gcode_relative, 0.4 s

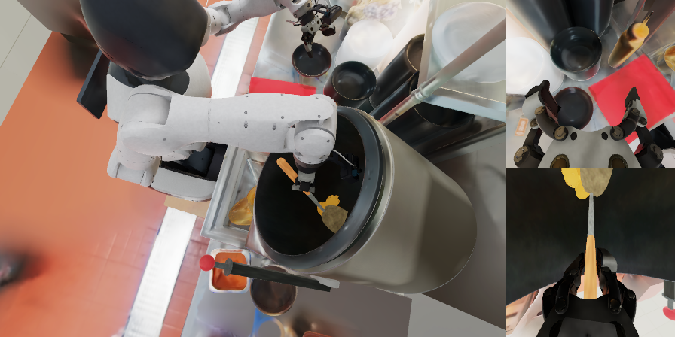R 486 -172 450, 19 -28 -94, 9 -95 30, 21. L 456 430 274, 74 -34 -58, -42 -91 0, 121. Camera 377 -302 1103, -6 20 -98, 96 28 0

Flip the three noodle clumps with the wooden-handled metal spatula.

T1 G91 G1 X-6.4 Y-4.8 Z-9.8 A-0.9 B1.2 C2.3 S0.0
